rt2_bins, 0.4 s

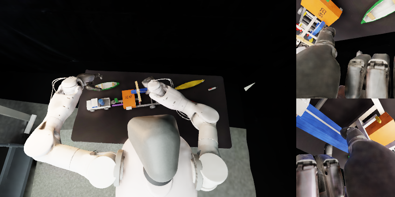R 509 72 119, -1 2 -100, -97 -23 1, 32, tips -44 -77 194, -40 -118 198, -20 -80 98, 0 -81 92, 18 -88 81. L 491 389 219, 2 -34 -94, 99 12 -2, 69, tips -51 60 193, -50 144 199, -16 79 100, 3 80 94, 21 85 83. Camera 67 45 1156, 34 1 -94, 4 -100 0

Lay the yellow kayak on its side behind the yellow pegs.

0 127 128 134 128 128 128 156 128 129 128 128 127 128 128 128 128 128 128 128 128 128 128 128 128 128 128 128 128 62 128 128 128 128 128 128 128 128 128 128 128 128 128 128 128
